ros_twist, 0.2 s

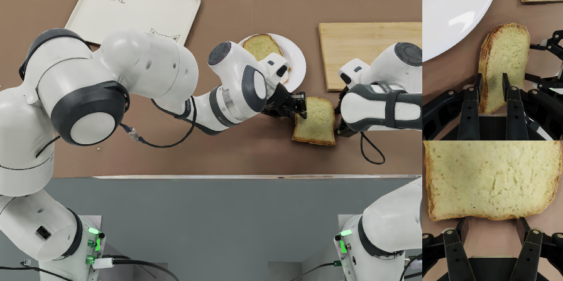R 303 -332 9, 2 17 -98, 99 -12 0, 63. L 316 -221 25, -9 -66 -75, -8 -74 66, 30. Camera -211 16 1063, 40 1 -92, 0 -100 -1

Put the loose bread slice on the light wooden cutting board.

right_twist: {linear: {x: 0.000, y: 0.000, z: 0.000}, angular: {x: 0.00, y: 0.00, z: 0.00}}
right_gripper: {position: 0.063}
left_twist: {linear: {x: 0.000, y: -0.002, z: 0.001}, angular: {x: 0.00, y: 0.00, z: 0.00}}
left_gripper: {position: 0.030}
